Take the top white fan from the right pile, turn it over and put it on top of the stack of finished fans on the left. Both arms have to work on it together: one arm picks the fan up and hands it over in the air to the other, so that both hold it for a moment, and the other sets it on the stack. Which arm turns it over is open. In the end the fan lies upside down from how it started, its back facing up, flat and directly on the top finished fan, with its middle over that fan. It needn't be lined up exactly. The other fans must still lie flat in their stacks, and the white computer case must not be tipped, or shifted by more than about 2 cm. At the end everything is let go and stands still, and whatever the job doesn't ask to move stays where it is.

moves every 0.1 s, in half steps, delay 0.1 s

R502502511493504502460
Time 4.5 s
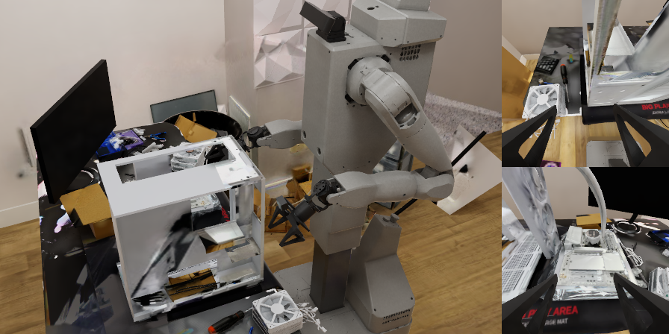C534 R461794685413539470467500594089e613779731 L521789574426561473467501594089e661773629

R500500523487506502460 L499504504
R504506542476510502472 L499504502
R507510551471512504492e528486504 L500504500
R509514565462518505500e532484505
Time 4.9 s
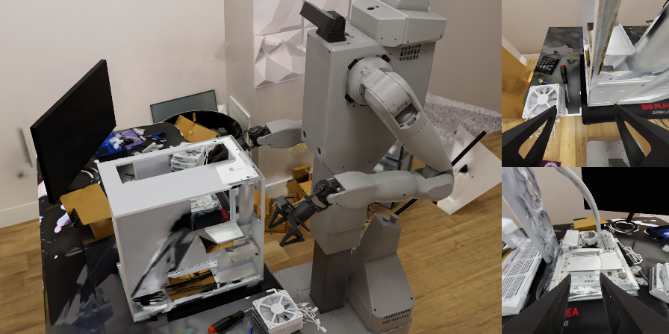C534 R461793691411533470472511595046e616778729 L521789574426561473467501594089e661773629

R511520574458520504500
R508522584456522505500
R507522575453522506500e522488497
R506526566451522506500e513492511
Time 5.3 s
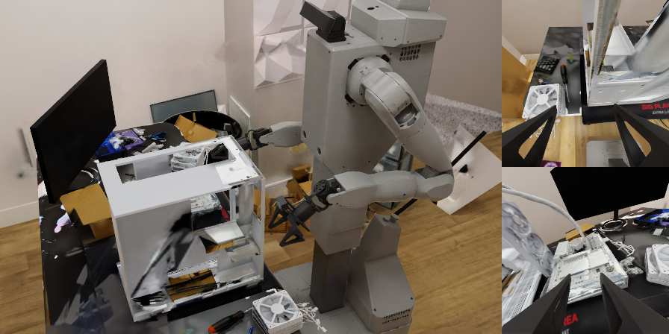C534 R462796706405521475485538591046e622776727 L521789574426561473467501594089e661773629

R503524573457520506500
R498524582459522507500
R498524571455522507500e496502505
R495532560450522508500e491504514
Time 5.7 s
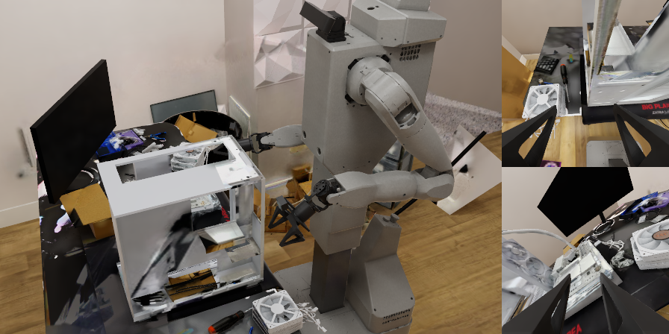C534 R464803722401510487498569573046e623775726 L521789574426561473467501594089e661773629

R490528562456520510500
R484530573459522508500
R482532562455522507500e472514501
R479536546452522508500e468516506
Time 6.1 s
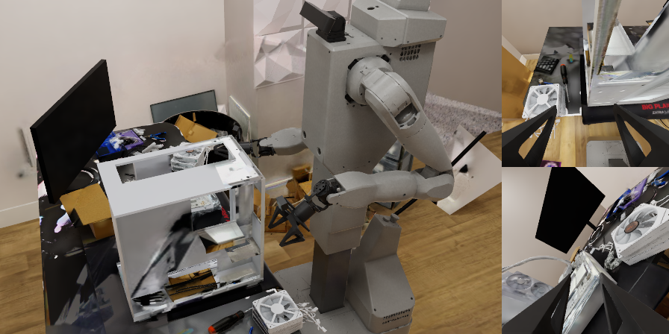C534 R462808734400503498502586552046e621776725 L521789574426561473467501594089e661773629

R478540549457520508500
R474540561459522508500
R469538544459520508500e454522492
R471538521461516507500e458518504
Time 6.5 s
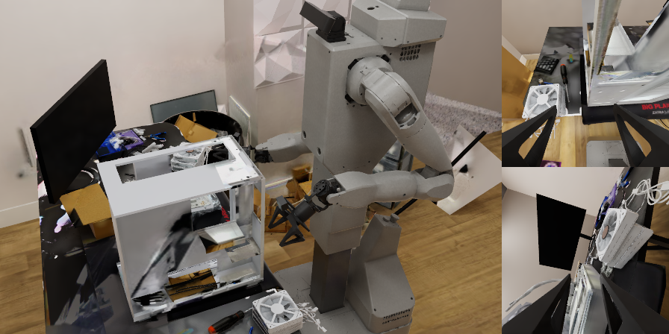C534 R459817744401500513503597522046e615779724 L521789574426561473467501594089e661773629

R474536520470514506500
R476520532481512506500
R478514520483510505500e474508518
R485504505490504503500e487504525
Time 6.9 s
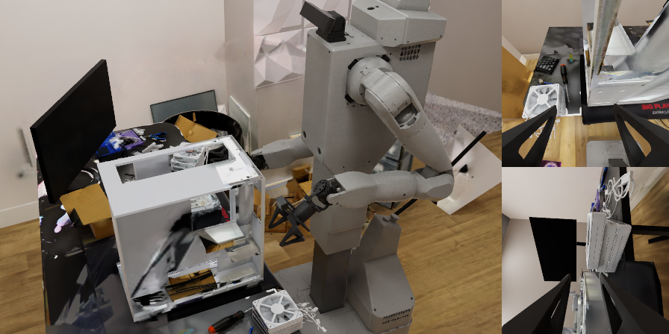C534 R456825748402501522502600502046e609782722 L521789574426561473467501594089e661773629

R491496501
R496492518
R497494508
R497494503
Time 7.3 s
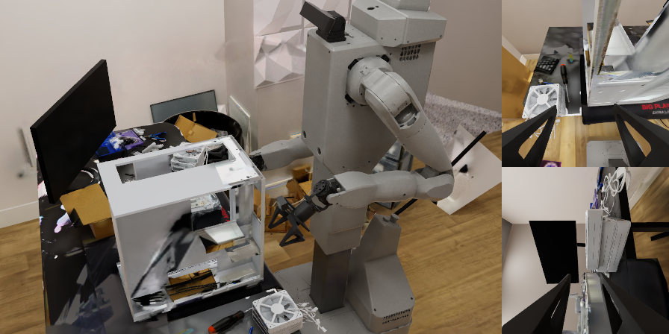C534 R455825748403501522501600499046e607782724 L521789574426561473467501594089e661773629

R497496503
R497496503
R497496503
R497496501
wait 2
R489508507
R480516510
R464518512500502500500
R455510513e454512526
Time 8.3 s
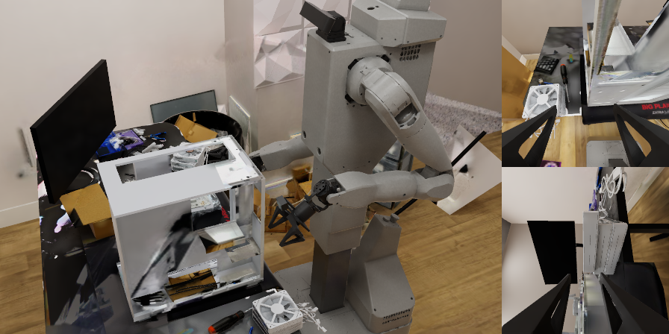C534 R452828749403502523502600500046e604783726 L521789574426561473467501594089e661773629

R455502512e459508532
R460496511
R472496513
R479500505
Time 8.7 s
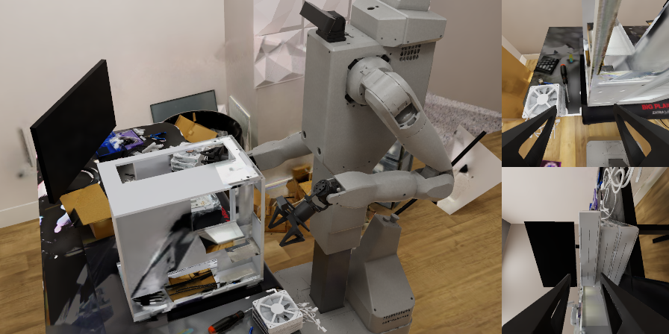C534 R444827752403500523500600501046e598785730 L521789574426561473467501594089e661773629

R489500500
R496502499
hold
hold
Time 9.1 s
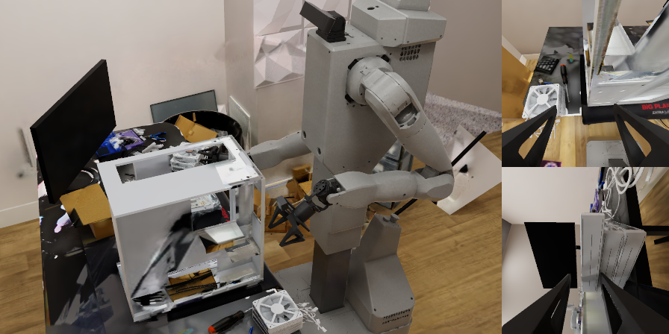C534 R443827752403500523500600501046e596785730 L521789574426561473467501594089e661773629

hold
R499500497500500500460
R498500499500500500460
R498500499500500500467
R498498499500500500476
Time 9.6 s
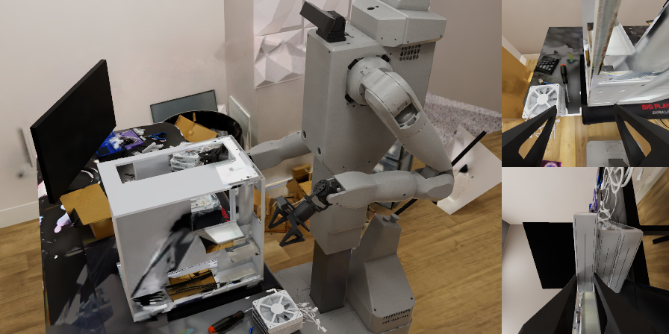C534 R443828752403501523501600500025e596785730 L521789574426561473467501594089e661773629

R498498499500500500476
R500500500500500500476
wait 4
R503482499
R503466499
R508438495502498505490
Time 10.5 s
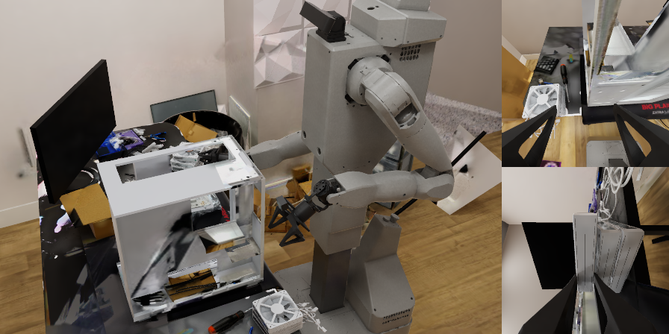C534 R443827752403502523502600500025e597785730 L521789574426561473467501594089e661773629

R518420492505496508490
R537420473515482516490
R554428458523472525490
R568452448527466527490
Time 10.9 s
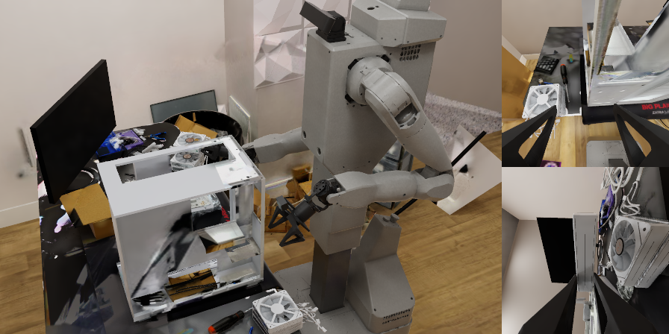C534 R447813747402492516493600505025e603782733 L521789574426561473467501594089e661773629

R568460452528466527490 Le507498488
R566458452530464530490 Le507498486
R563456448530462530490
R562456446530462530490 L504498506501506503500
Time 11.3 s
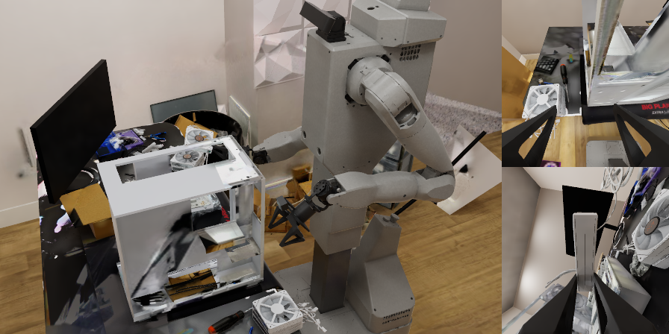C534 R460805736404473489471594519025e612777743 L521789574426561473467501594089e662773627

R562456446530464530490 L509494510502514505500
R562460441528464529490 L521490514505524510500
R561462437527464531490 L529486513504530512500
R559464432529462532490e497484537 L536482517505538515500
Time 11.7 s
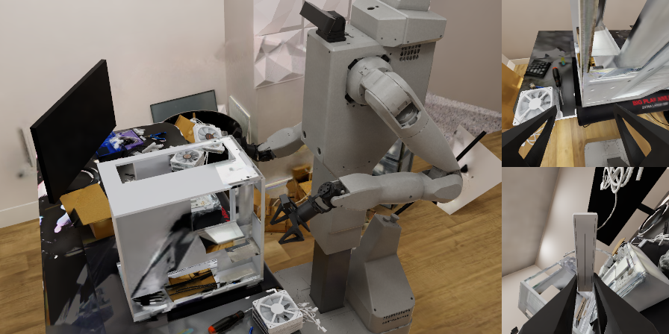C534 R472797724418459459447581525025e614772754 L522788577419557485479496598089e668770621

R557466429529464532490e492488533 L536482530509544516500
R556468427527464531490 L533482533508546518500
R555470424527464531490 L530482534508546518500
R556472422527462531490 L524484539508546518500
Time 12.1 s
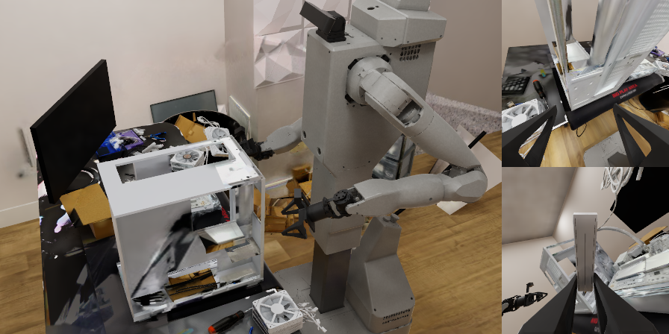C534 R484792709442455432425562523025e612770761 L528782584412545514511489599089e680760607

R555472420527464531490 L521482537508546518500
R553474417527464531490e473496528 L514480543510546519500e497492450
R554474415525462532490e468498525 L510478544508544518500e486504457
R549474411525464532490 L499476544510542520500
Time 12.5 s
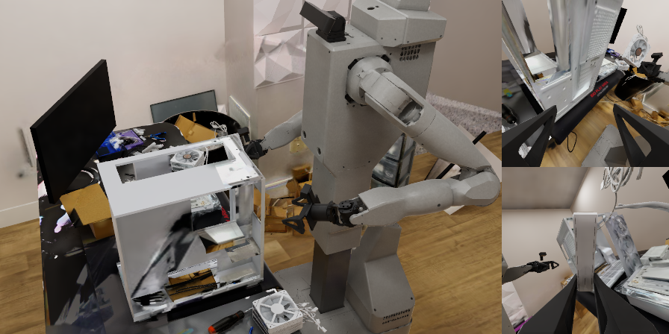C534 R495789693471462412410542512025e607768768 L533778593417531547545486588089e683755594

R548474409525464532490 L496474547509544522500
R547474411526462533490 L492474552509546522500
R545476412525464532490 L487474555509546522500e441532445
R542476413523466532490 L482472555510544520500e433538450
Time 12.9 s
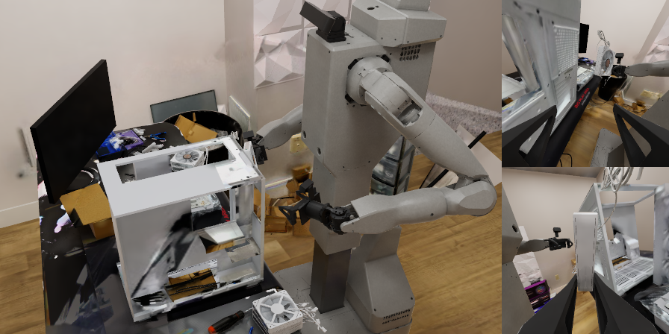C534 R507786672506479402402519490025e597769773 L533773606437515576576490565089e674759584

R540476412521466531490 L477470551510540520500
R533480427518472526490 L479474548508534518500
R525480437515476523490 L478480539505530515500
R516484457511484517490 L482482527504520512500
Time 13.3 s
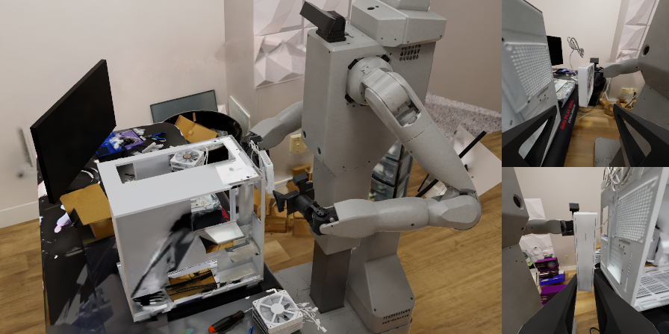C534 R515784657528496404404505472025e586771774 L531769617457503590590497543089e663766578

R510488465509488512490 L484484520503514510500
R504490482502494505490 L493492508502508505500
R500492494 L496498501
R500494500 L497498497
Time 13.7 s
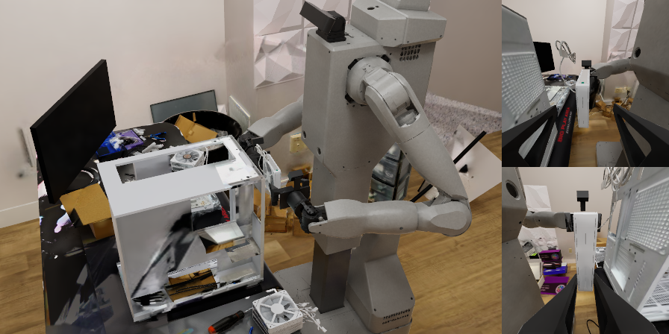C534 R517783652534501406406501466025e581772773 L529767620464501593593500536089e657768575

R500494500 L499498497
R502494501 L499496497
R502494501
R502496501
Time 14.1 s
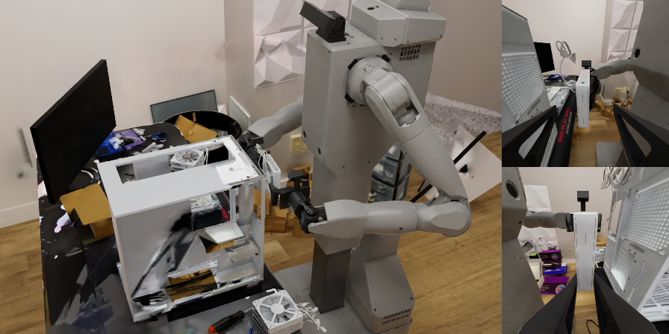C534 R517783652534501406406501466025e581772773 L529767620464500593593500536089e657768575

hold
hold
hold
L491504512500504500463
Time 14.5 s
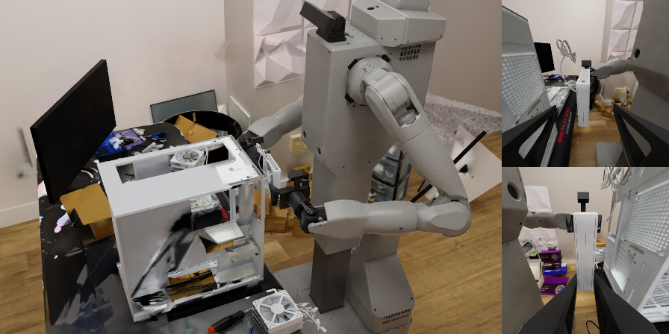C534 R517782652534501406406501466025e581772773 L529767620464500593593500536089e656768574

L483506524500510500463
L480504533500510500477
L480500531
L486500527
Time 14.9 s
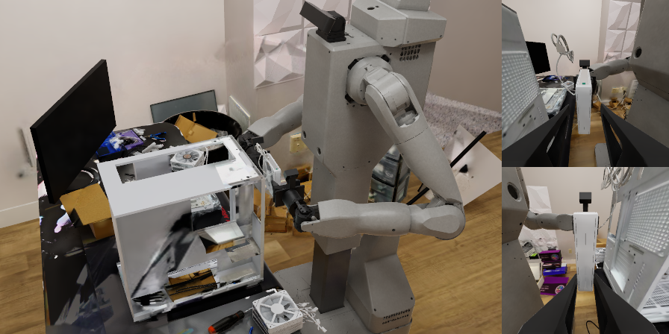C534 R517782652534501406406501466025e581772773 L526768624469500595595500531050e652770574

L491500524
L495498513
L497498503
hold
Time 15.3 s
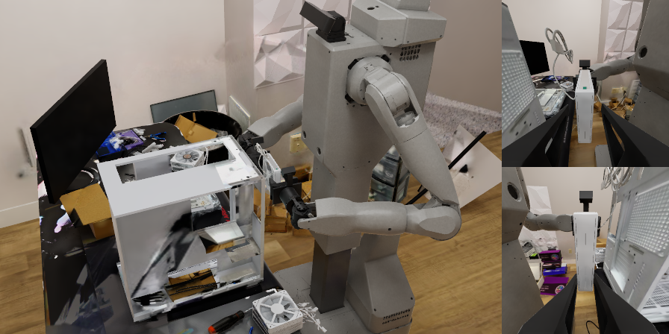C534 R517782652534501406406501466025e581772773 L525768628469500595595500531051e650772575

hold
hold
L499500502498500499460
L500500500498500499460
L500498500500500500462
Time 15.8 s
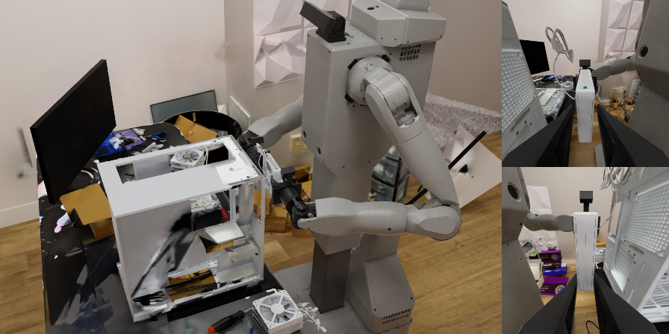C534 R517782652534501406406501466025e581772773 L525769628469501595595499531025e650772575

L500498500500500500476
L500500500500500500476
L500500500500500500476
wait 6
R498500499500500500531
R500500500500500500531
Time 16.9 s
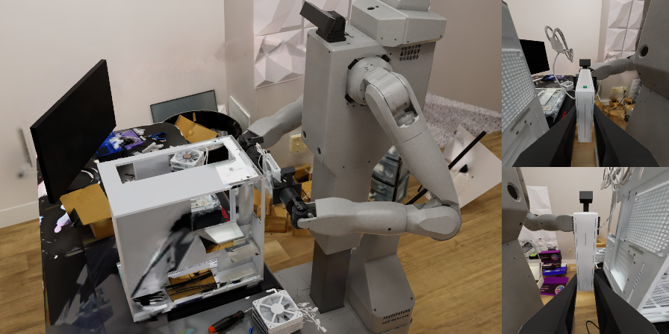C534 R517782652534501406406501466027e581772773 L525769628469501595595499531025e650772575

R500500500500500500527
R500506500502500501508 L500496500
R498506499
R500504500
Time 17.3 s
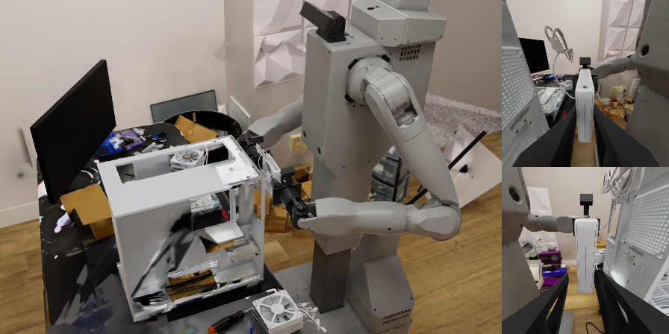C534 R517781652534500406406501466054e581772773 L525769628469501595595499531025e651772575

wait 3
R494500517 L512502485495496502490
R488500532 L522504470492494504490
R481500553 L542512447485488505490
R479504565 L553520436481486506490
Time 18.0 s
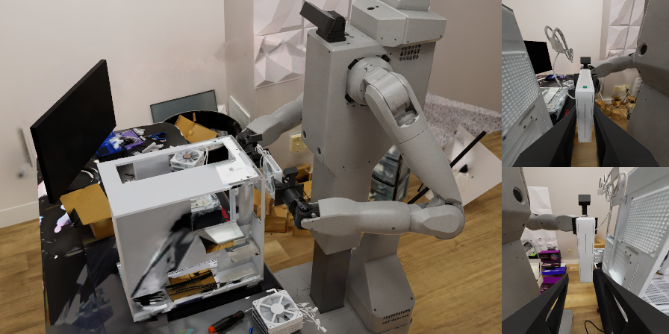C534 R515781656534500406406499466054e581771775 L527769624465503594594503534025e654770575

R488504545 L543516456486490503490
R493504531 L544518461487490502490
R500502513 L536512460485490505490
R497500520 L556516427476482508490
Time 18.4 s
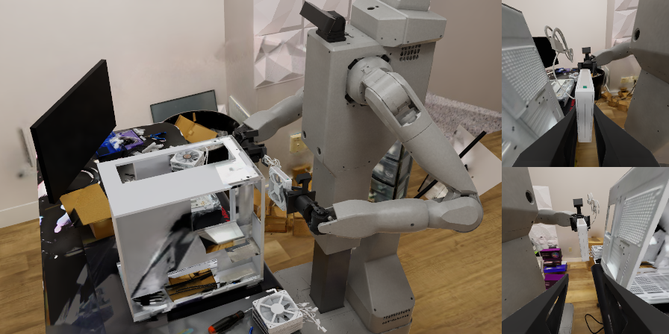C534 R512782664534501406406500466054e580768779 L534771613457511590590511541025e666762573

R497500514 L570530406469474510490
R497502509 L581534387461468514490e604438578
R501502503 L587542376456464516490e598452616
L589546371453458519490e584472651
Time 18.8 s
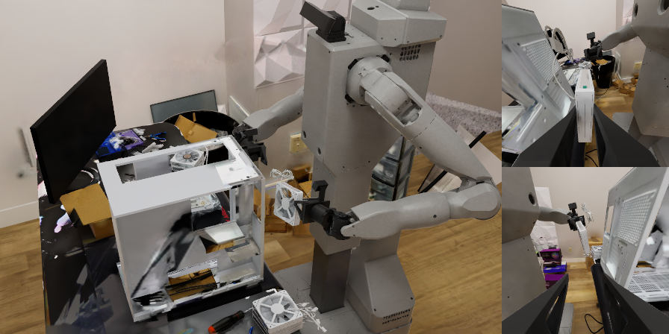C534 R511782666533501406406500467054e580767780 L543774597445523580583527549025e678754579

L580548378453456519490e558492670
L572550383453456519490e529512678
L559550383449454522490e495532690
L556554380445452523490e468546701
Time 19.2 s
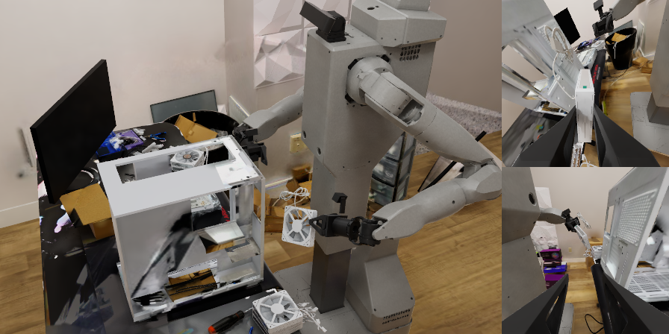C534 R511782666533501406406500467054e580767780 L552781581428533561569547555025e686753600

L547560383442448526490e435562710
L538564384437446526490e407570715
L524568387434442529490e379578718
L514574390432440531490e354578715
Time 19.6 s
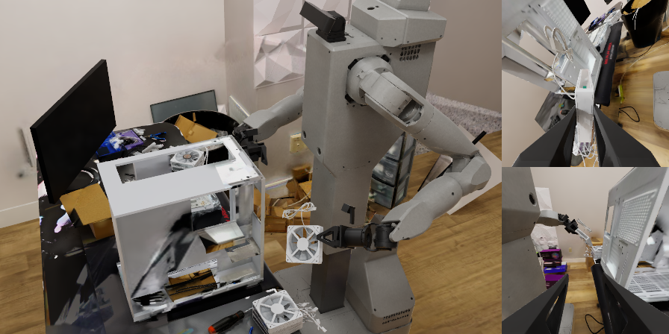C534 R511782666533501406406500467054e581767780 L556786568416537540554565554025e682758619

L498582399429438532490e323580714
Re498500499 L497570425442448526490e359560668
L489568436446452525490e340558661
Re498500499 L492552459461464520490e383538617
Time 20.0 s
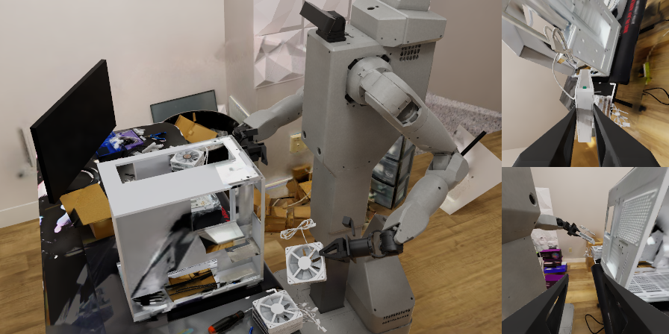C534 R511782666533501406406500467054e581767780 L556794555406533510534583543025e668766639

L486544474469472516490e409526588
Re498500499 L489528490481482510490e458508545
Re498500499 L494512500496494505490e507494505
L482518485483486507490
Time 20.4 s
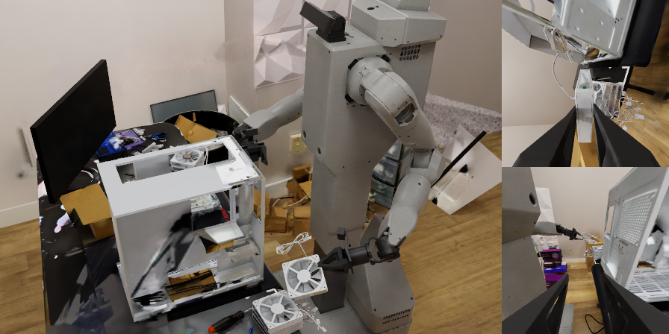C534 R511782666533501406406500467054e580767780 L554800552404526494523591536025e657770650

Re498500499 L486518480482488504490e490504505
Re498500499 L486516493492490505490e508496496
L472526496485486512490
L463538478468476512490
